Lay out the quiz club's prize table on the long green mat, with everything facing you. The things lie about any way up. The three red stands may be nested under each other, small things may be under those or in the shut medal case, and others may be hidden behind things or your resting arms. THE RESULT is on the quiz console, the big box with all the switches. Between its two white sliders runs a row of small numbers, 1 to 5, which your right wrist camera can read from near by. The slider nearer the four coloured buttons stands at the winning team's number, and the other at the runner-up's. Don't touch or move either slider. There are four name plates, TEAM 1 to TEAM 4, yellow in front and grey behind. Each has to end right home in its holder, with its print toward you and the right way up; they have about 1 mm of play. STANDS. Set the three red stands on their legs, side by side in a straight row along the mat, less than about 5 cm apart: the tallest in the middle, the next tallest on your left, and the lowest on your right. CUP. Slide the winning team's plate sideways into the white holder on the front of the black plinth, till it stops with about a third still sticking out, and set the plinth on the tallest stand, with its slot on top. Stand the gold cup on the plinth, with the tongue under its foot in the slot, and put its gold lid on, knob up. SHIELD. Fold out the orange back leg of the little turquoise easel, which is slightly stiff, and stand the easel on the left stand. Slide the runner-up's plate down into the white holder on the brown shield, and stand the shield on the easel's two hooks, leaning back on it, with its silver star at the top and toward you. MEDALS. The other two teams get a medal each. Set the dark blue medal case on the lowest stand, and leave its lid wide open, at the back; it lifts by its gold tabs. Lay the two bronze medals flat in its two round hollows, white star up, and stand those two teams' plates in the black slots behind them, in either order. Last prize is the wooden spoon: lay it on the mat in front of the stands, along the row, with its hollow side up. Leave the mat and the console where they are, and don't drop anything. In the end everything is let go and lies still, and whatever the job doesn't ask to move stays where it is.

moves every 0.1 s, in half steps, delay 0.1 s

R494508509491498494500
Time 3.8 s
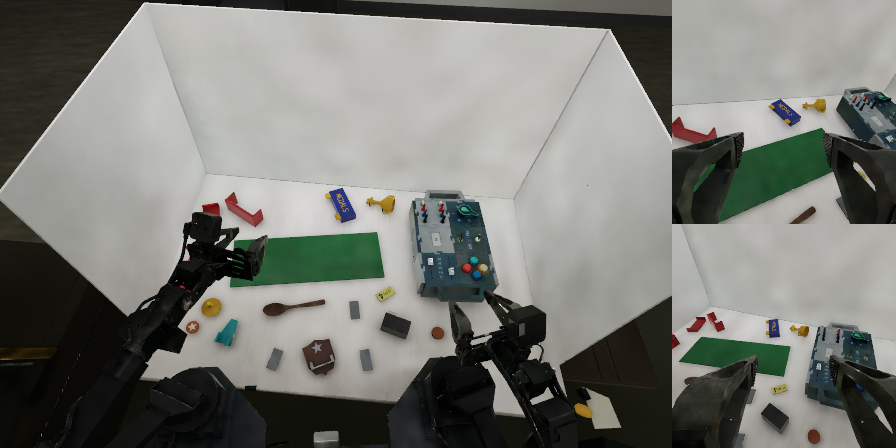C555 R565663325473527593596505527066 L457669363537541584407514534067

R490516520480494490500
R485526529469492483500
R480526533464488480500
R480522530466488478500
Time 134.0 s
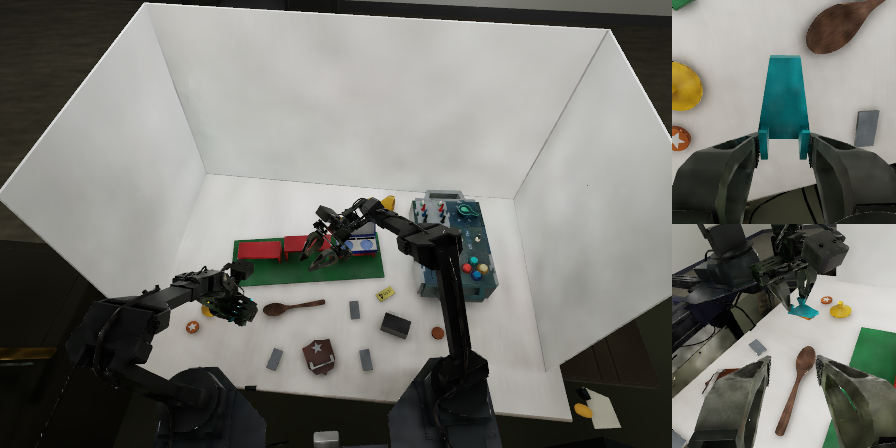C555 R482721373427532439444523580040 L438743342504600496407505535038

R539492521491476517500 L568466556532510483490
R537496519492480516500 L565464551529510482490
R541498517492478516500 L566460550529510482490
R542500518491478517500 L569456550531508481490
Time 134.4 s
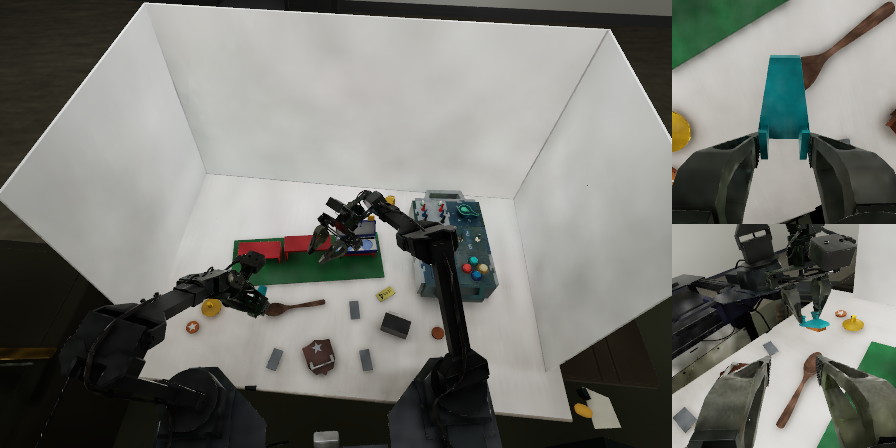C555 R488718376433522429432519570040 L448739349513599510409508541038

R539500515492478516500 L567456547529508482490
R516508508492480516500 L567450544529508482490
R496514498494480515500 L567446542529508482490
R484516492495482514500 L566446540529508482490
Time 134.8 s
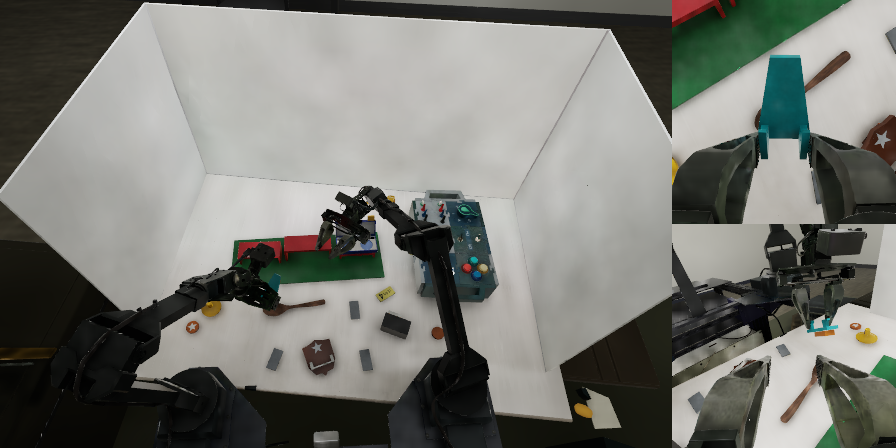C555 R494717379441512421422514561040 L458733354523594524412510546038

R484514489496486508500 L546460530520506487490
R472514486496492505500 L538462526519504488490
R466516486 L537462525517504489490
R463516485 L538462524517504489490
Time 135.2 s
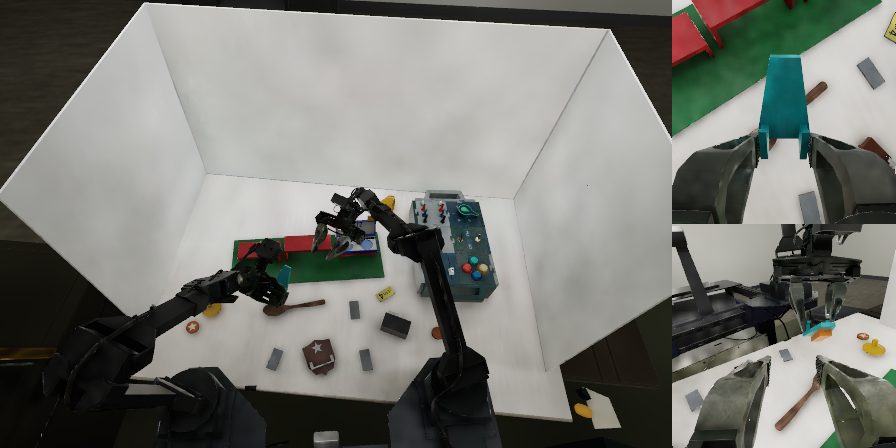C555 R491718377445508417417511555040 L465728358530590532414512549038

R465516484 L534466522516504491490
R470516488 L530468520514504492490
R476514491 L525470519512502493490
R480514493 L523470517512502493490
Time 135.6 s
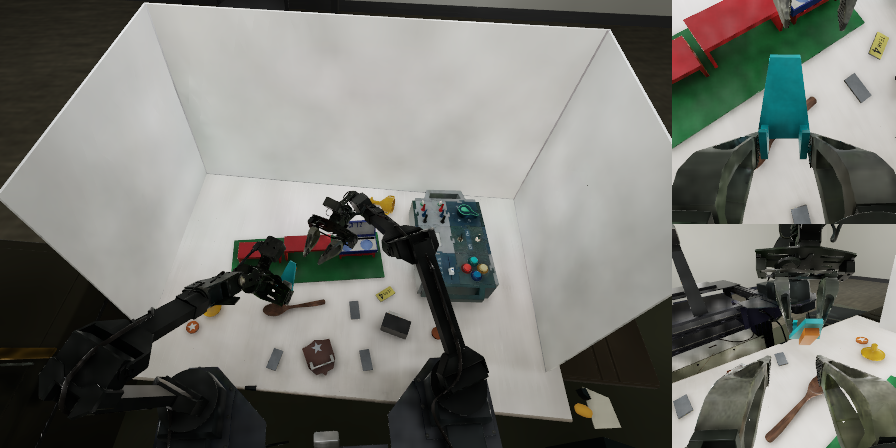C555 R486719375446508416417510555040 L469725359534586537415512551038

R480512493 L523472517512502493490
R478514491 L523472517511504494490
R480512490 L522474516511504494490
R485512494 L518476514509502496490
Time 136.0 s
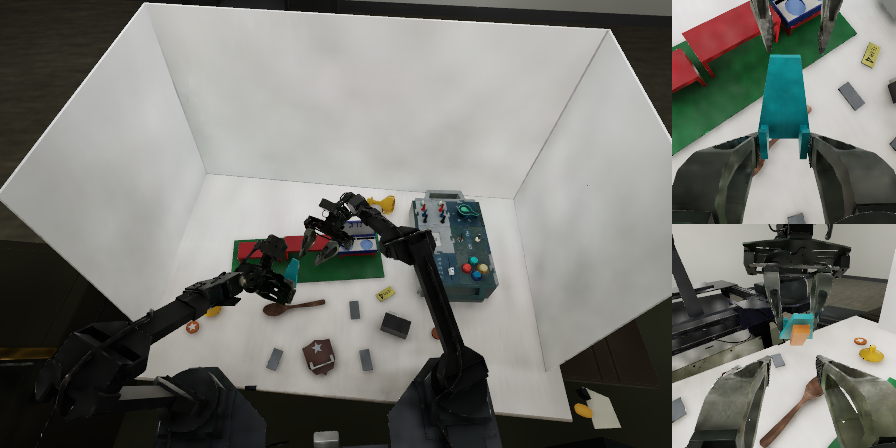C555 R483719374446508416417510555040 L471723360537584539415513552038

R491510494 L514482512508502497490
R493510498 L511484511506502498490
R496510498 L511484511506502498490
R496510498 L511484511506502498490
R495510496 L509484511506502498490
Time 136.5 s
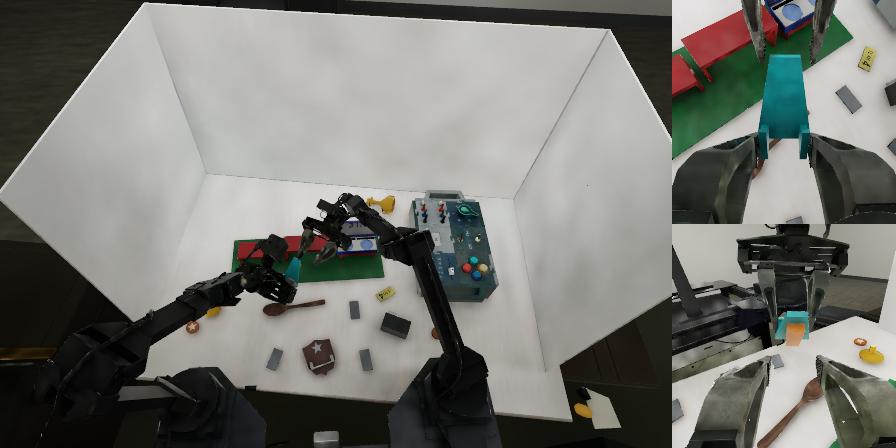C555 R482720374446508416417510555040 L472722360537583540416513552038

R496508498 L507488510
R498504497 L505492506
L502496503
hold
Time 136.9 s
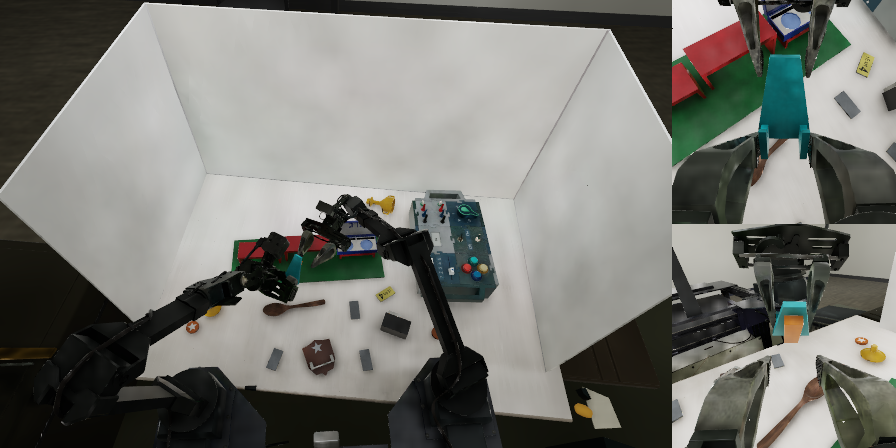C555 R481721374446507416417511554040 L473720361538582542416512553038

hold
hold
hold
R491502484
R485500471
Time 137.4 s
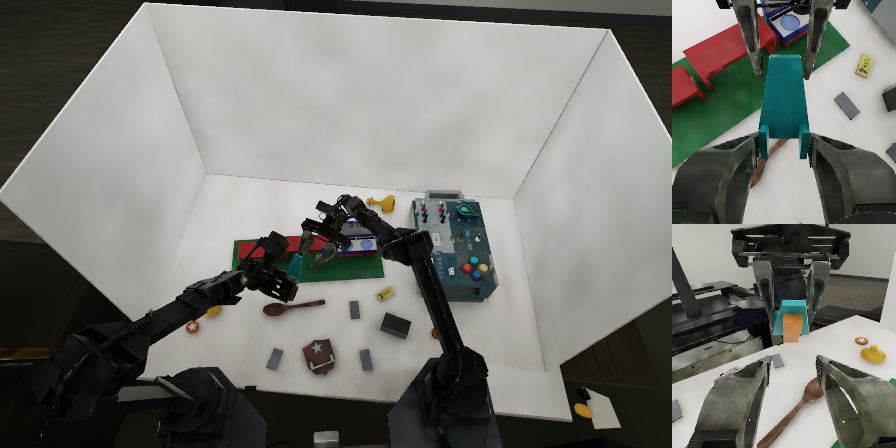C555 R481721374446507416417511555040 L473720361538582542416512553038

R483496465502500499500
R483488468
R487484477
R491486482
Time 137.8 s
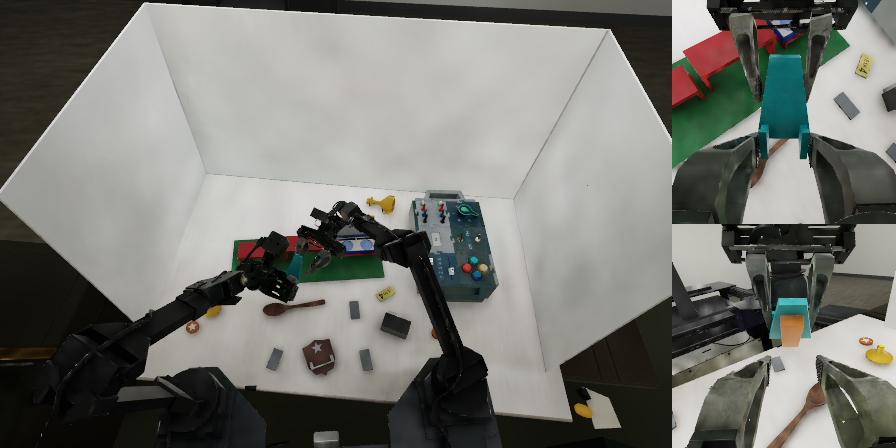C555 R478723369446508416417513555040 L473720361538582542416512553038

R492488483
R496486488
R495484486
R495486486
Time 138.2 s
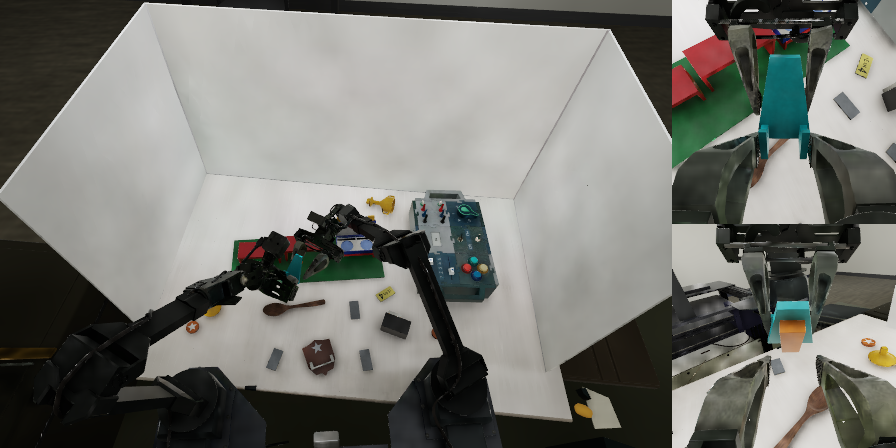C555 R477723366446508416417513555040 L473720361539582542416512553038

R493484485
R493486488
R497484492
R500482497
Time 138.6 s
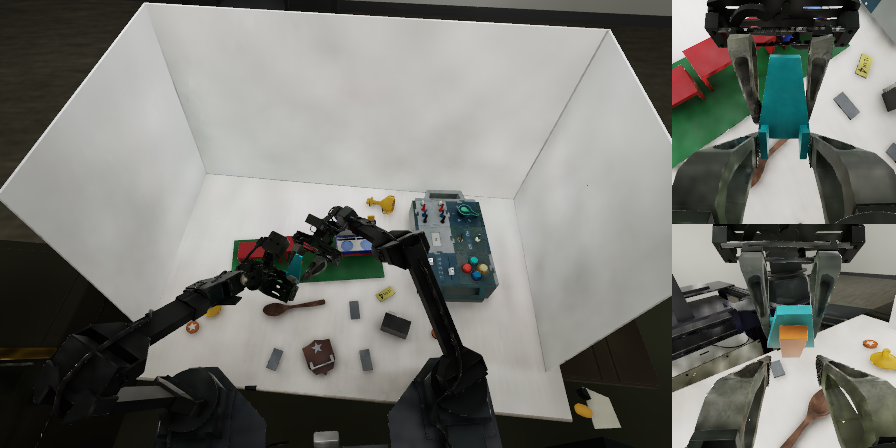C555 R475723364446508416417513555040 L473720361539582542416512553038

R502484499
R502486499
R502490499
R503492500
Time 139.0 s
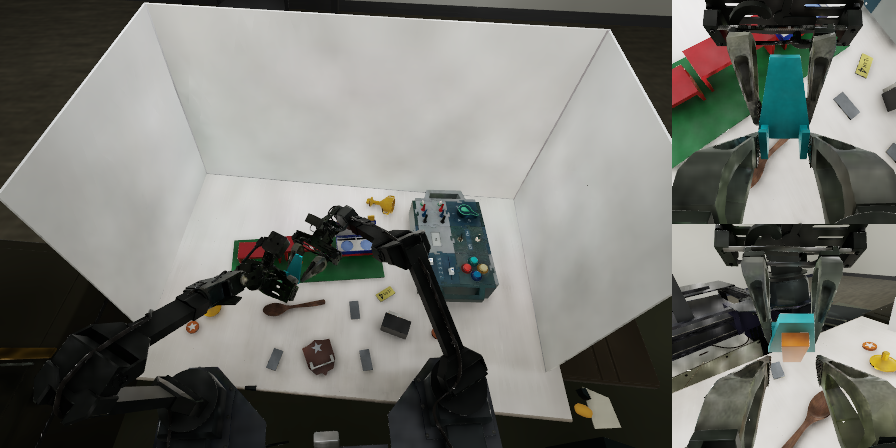C555 R475722364446508416417512555040 L473720361539582542416512553038

R503496500
hold
hold
hold
R501502502500500500460
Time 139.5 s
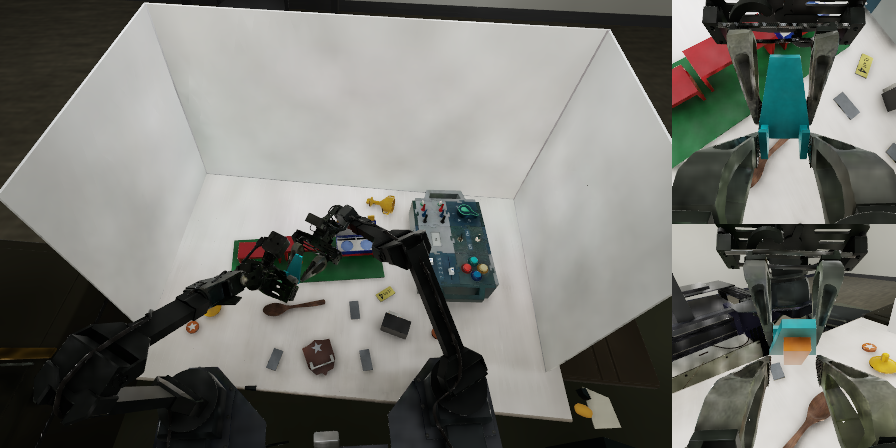C555 R475721364446508416417511555040 L473720361539582542416512553038

R501502502500500500460
R500500500500500500474
R501500502500500500483
R500502500500500500483
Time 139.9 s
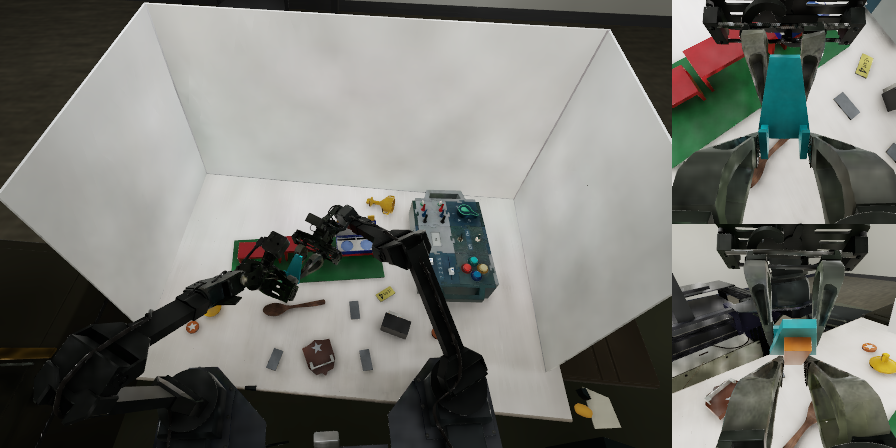C555 R475721364446508416417511555017 L473720361539582542416512553038

R499500498500500500484
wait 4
R504502505511498491490
R506508511523496485490
R509510516531494478490
R511508517535494476490
R511508517537496476490
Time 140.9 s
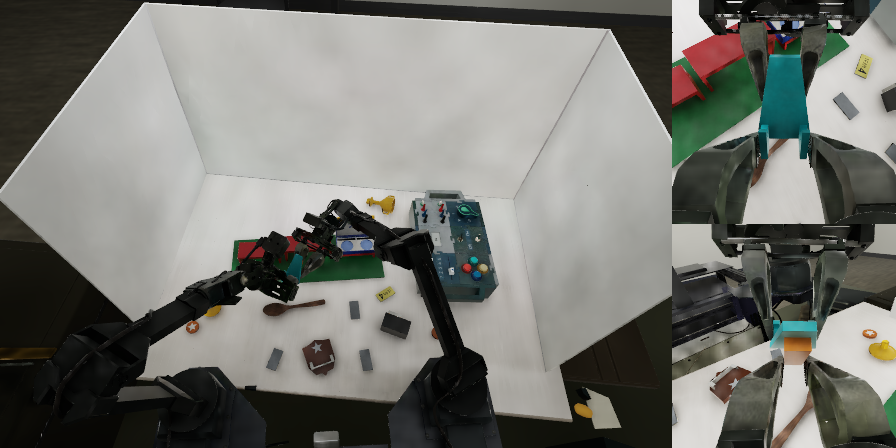C555 R477722365449523417417512555017 L473720361539582542416512553038

R510506520537496476490
R509504518537494476490
R510504520537494476490
R510502520537496476490
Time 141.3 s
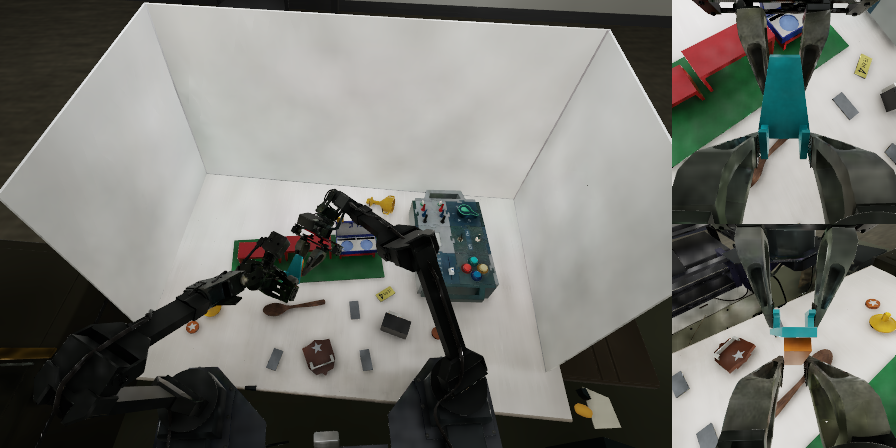C555 R479723368456546423417511555017 L473720361539582542416512553038

R509500518537494476490
R504500512523496485490
R502498509512498493490
R499500506505498496490
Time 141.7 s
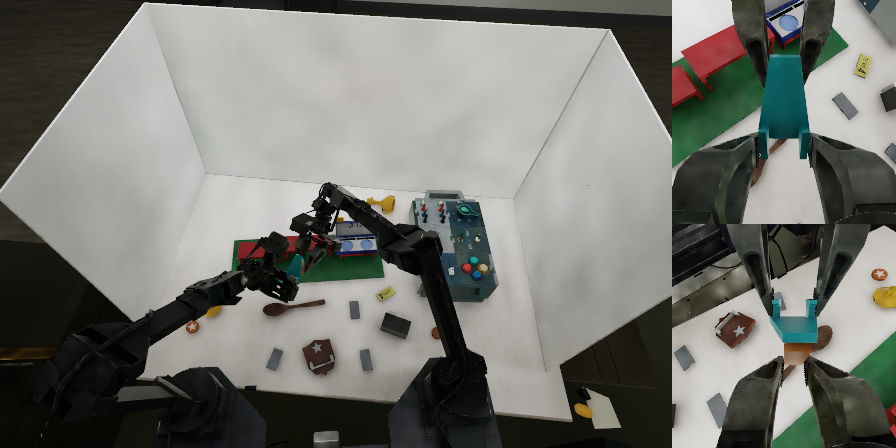C555 R480723370463563431417511555017 L473720361539582542416512553038

R499500506
R499502506
R501500504
R501500504
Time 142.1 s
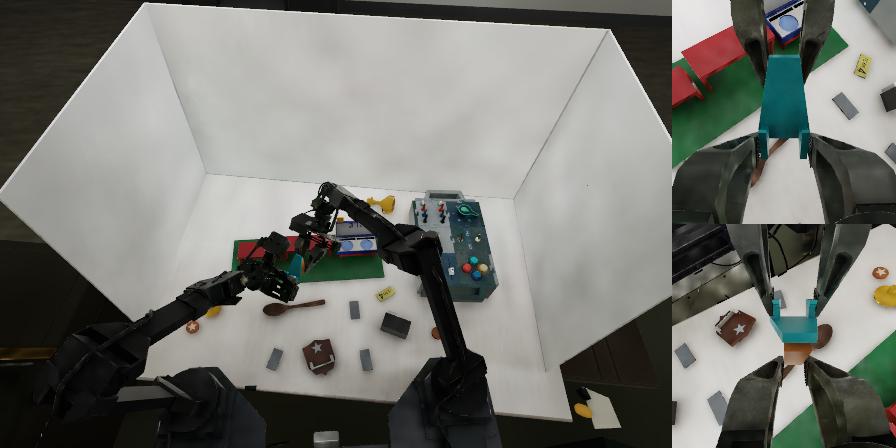C555 R480723370464564432417511554017 L473720361539582542416512554038

R500502503
hold
hold
R498504501500502500517
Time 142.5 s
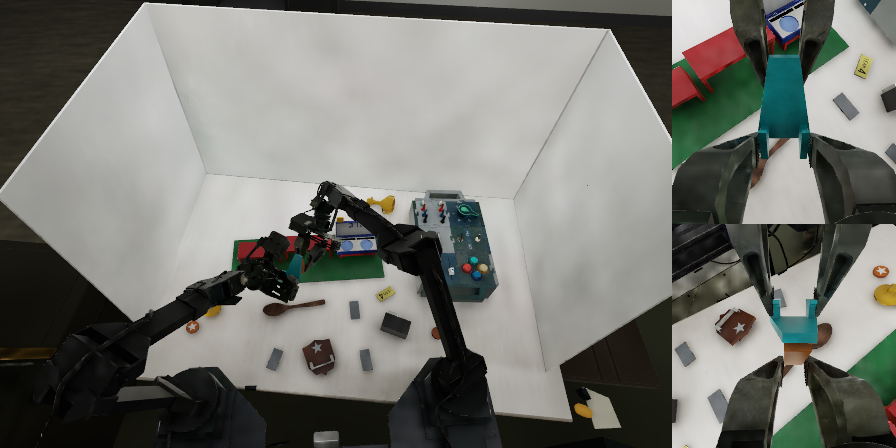C555 R480723370465565432417511554017 L473720361539582542416512553038

R501502502500502500517
R501502502500502500514
hold
hold
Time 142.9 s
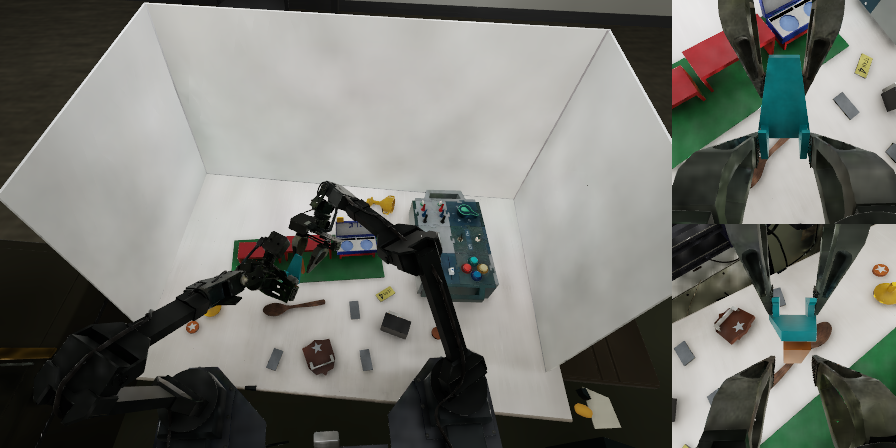C555 R480723370465565433417511554033 L473720361539582542416512554038

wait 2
R501494502
R506494508
R509484516
R511478524
R517468535
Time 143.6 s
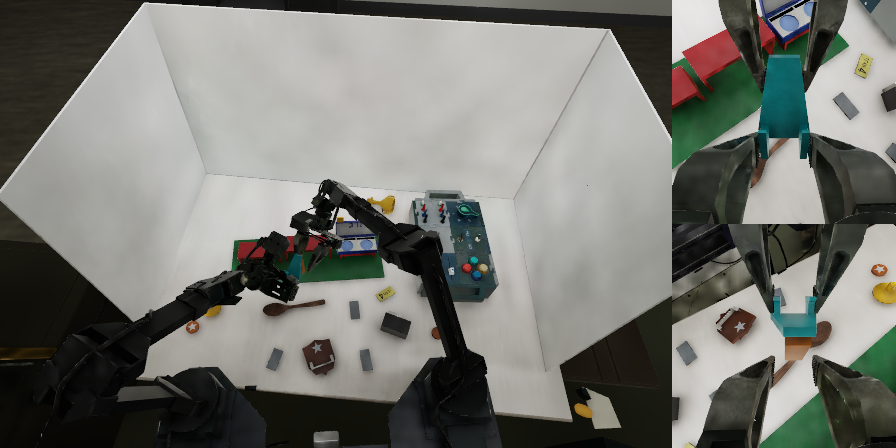C555 R481722372464565433417511555033 L473720361539582542416512554038

R522462546
R517478532
R509494518
R502506506
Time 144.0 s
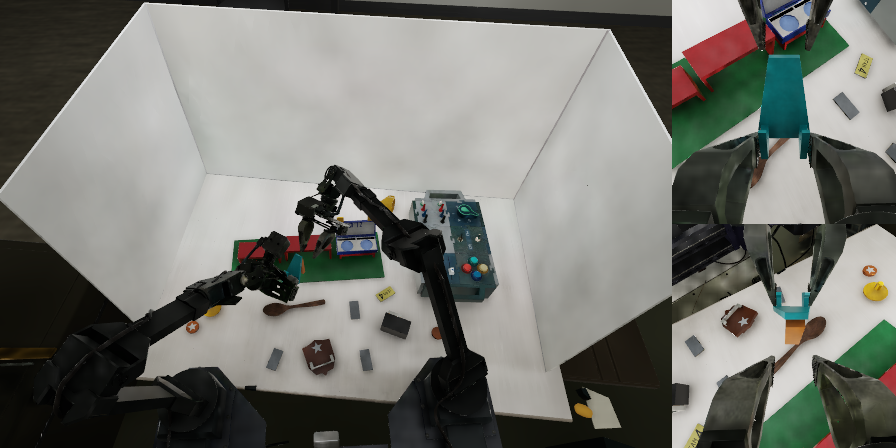C555 R484715378464565433417511555033 L473720361539582542416512554038

R498506501
R497506500
R498508501
R497506500
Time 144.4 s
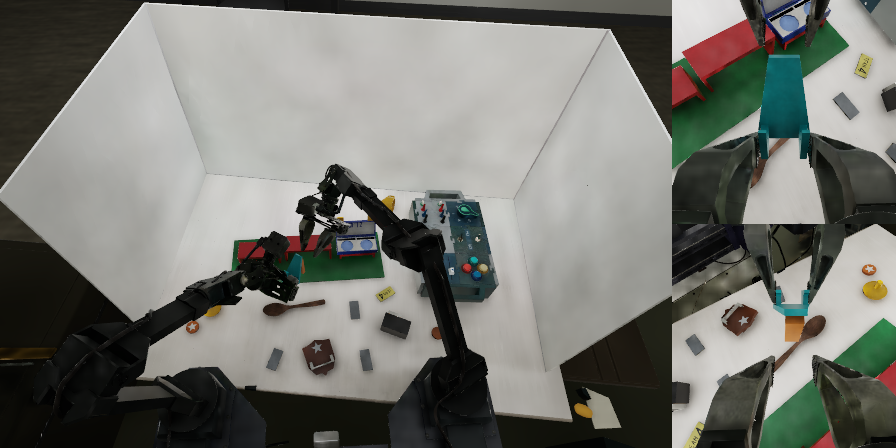C555 R484716378464565433417511555033 L473720361539582542416512554038

R499504498
hold
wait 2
R494508515503508508500 L493510523504490499490
R490518530508516514500 L484520548509480498490
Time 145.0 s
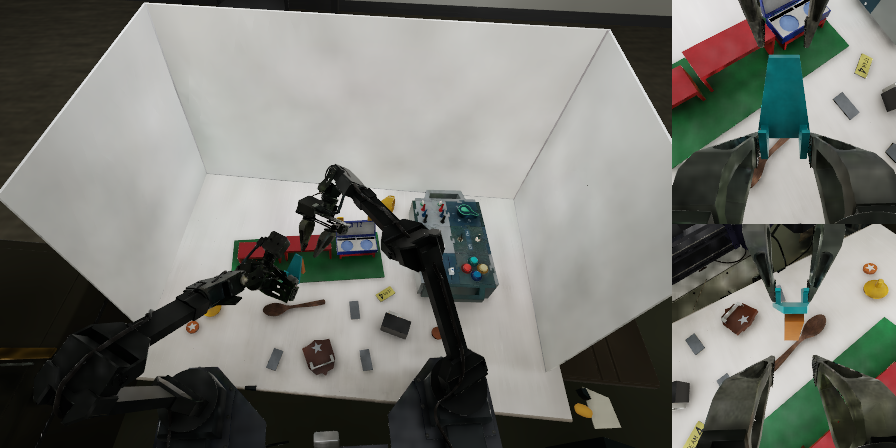C555 R484716378464565433418511556033 L473720362538582543416512553038

R494526548512524519500 L474526568513470497490
R501530560513528520500 L466528571514468499490
R506522551511524514500 L475518557512476499490
R507518552513526513500 L470518556514476499490
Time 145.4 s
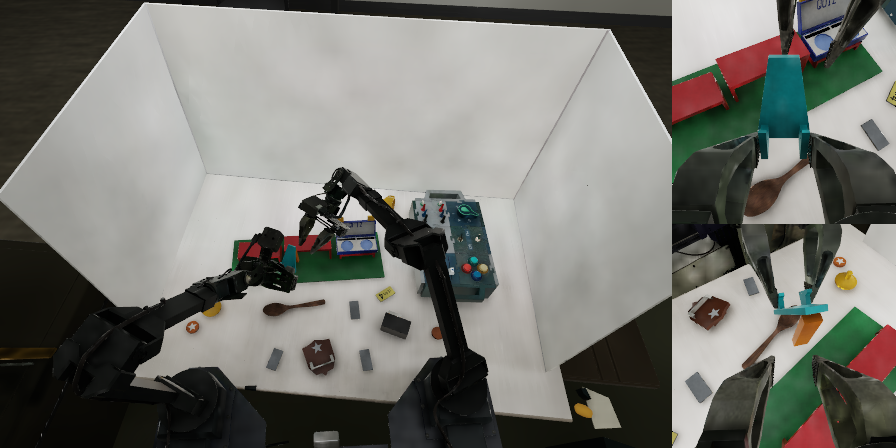C555 R482721386450565443424499565033 L469724372532578554409510540038

R507520555515528516500 L463520564517472499490
R508512547513524513500 L467516553514476499490
R516508553514526512500 L462516552514476499490
R519506564520528513500 L456520554516474501490
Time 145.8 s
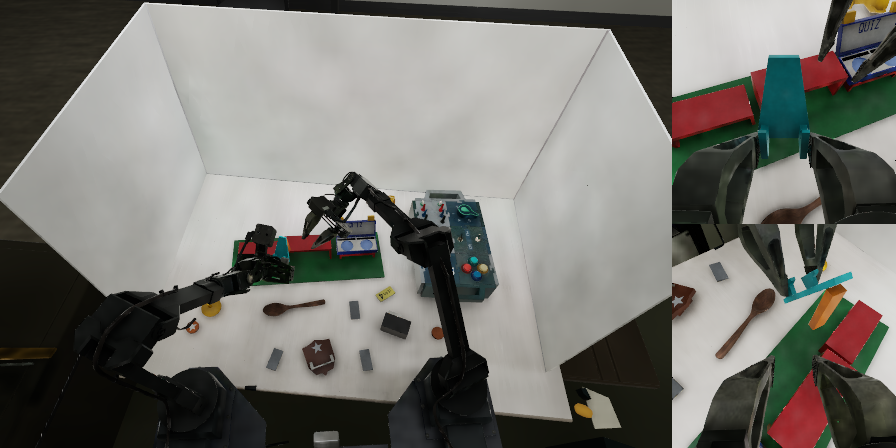C555 R482727394438565456435489575033 L463728381523573564404507526038

R516504553517524509500 L461514548514478502490
R514494532509516506500 L457516546517476502490
R508484514505508504500 L450520546518474504490
R505482506 L454516538515478503490
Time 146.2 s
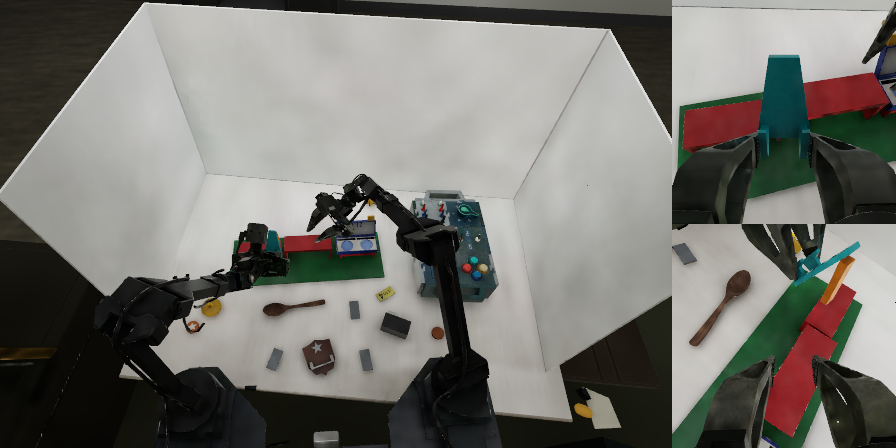C555 R484730401432565468444481581033 L456732389512568573401505512038

R505482504 L450520536515478503490
R504484502 L450524533516478505490
R504484502 L452524532516480505490
R501488502 L467526523512486503490
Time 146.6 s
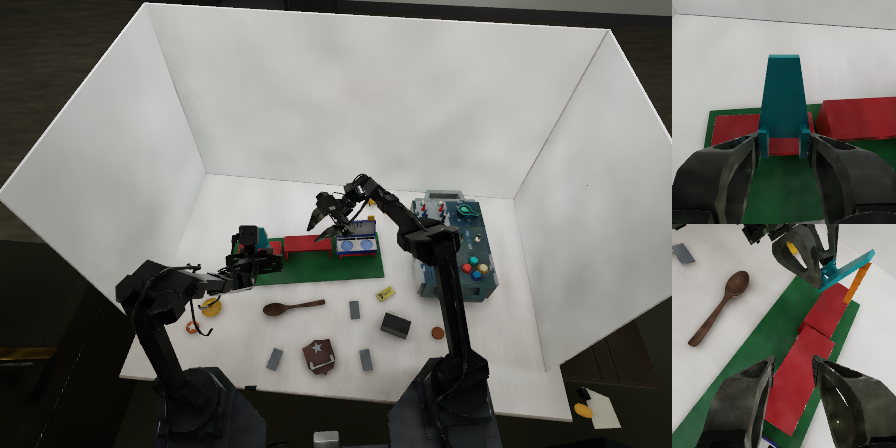C555 R484729401431565469444480581033 L447736395500561579400502498038

R501494502 L479528511508492501490
R503496500 L488526507506496501490
R502498503 L492522506
L494518505504498502490
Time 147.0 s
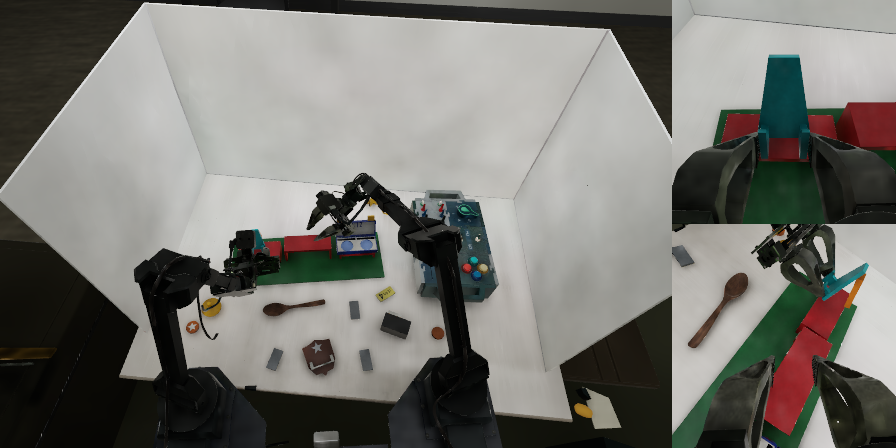C555 R484728401431565469445479581033 L443742397495558582400501493038

L494514505
L495512504
L495512504
L495512504503498500490
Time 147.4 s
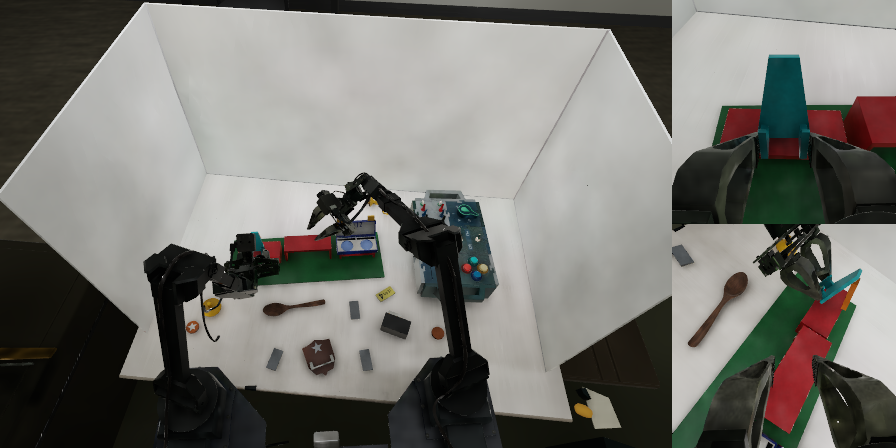C555 R485728401430565469445479581033 L442745397494557582400500492038

L496508505
L498504501
L500496503
hold
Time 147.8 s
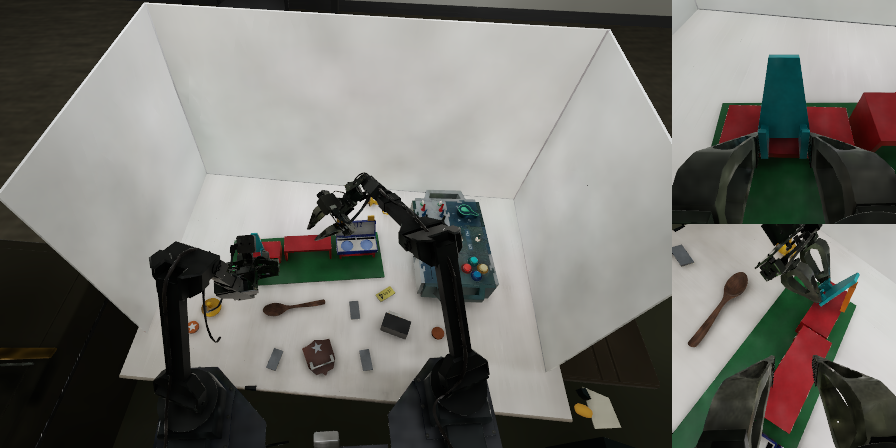C555 R485728401430565469445479581033 L441747397493556582400500491038

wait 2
L498496501
hold
L503504498500504500490
L504508495500506500490
L502514493500508500490
L501518492
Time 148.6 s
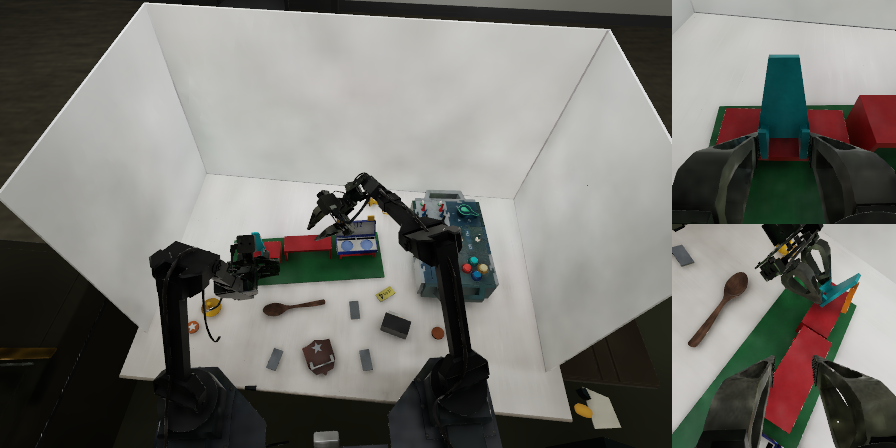C555 R485728401430565469445479581033 L442747398495555583400501493038

L501516494
L501516492
L501514494
L501512494
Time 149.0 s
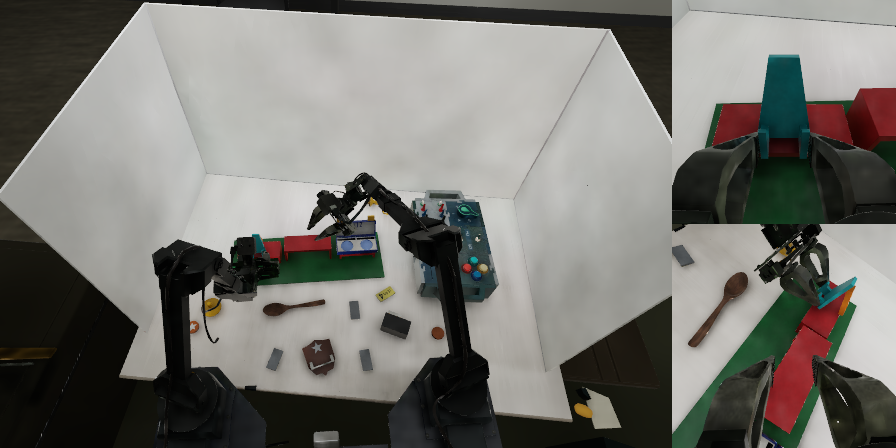C555 R485728401430565469445479581033 L442749398496555583400501494038

L502508496
L502506496
L500504497
L502506496
L501506494
L500504497
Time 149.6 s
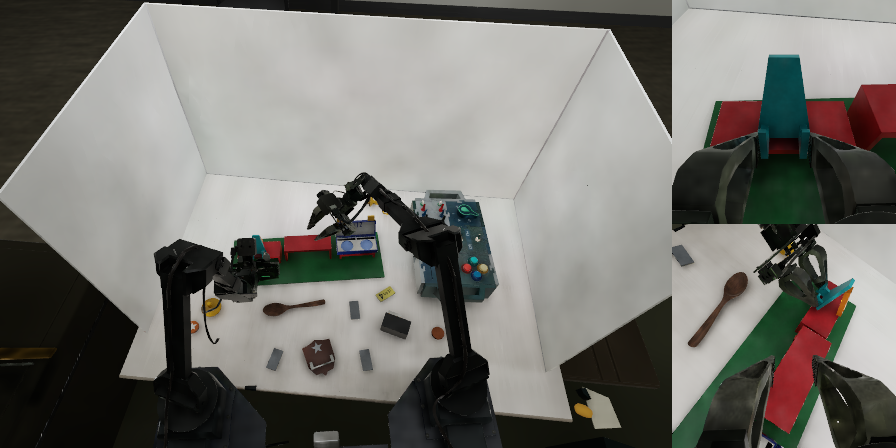C555 R485728401430565469445479581033 L442750397496555583400501495038

L502502496
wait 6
L498500501500500500526
L501500502500500500526
L500500500500500500521
hold
